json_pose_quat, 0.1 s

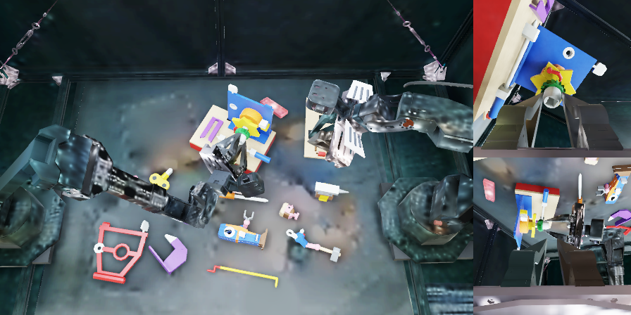R 101 -184 231, 22 59 -78, -95 32 -2, 13. L 166 -42 102, 87 -49 -1, 25 42 87, 24. Camera -313 -21 961, 45 -1 -89, -1 -100 1
{"right": {"position": [0.101, -0.184, 0.231], "rotation": [0.274, -0.552, 0.765, 0.184], "gripper": 0.013}, "left": {"position": [0.166, -0.042, 0.102], "rotation": [0.678, 0.503, 0.502, 0.188], "gripper": 0.024}}

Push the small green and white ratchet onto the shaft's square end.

{"right": {"position": [0.101, -0.183, 0.231], "rotation": [0.274, -0.552, 0.765, 0.185], "gripper": 0.012}, "left": {"position": [0.179, -0.040, 0.101], "rotation": [0.681, 0.476, 0.533, 0.159], "gripper": 0.020}}
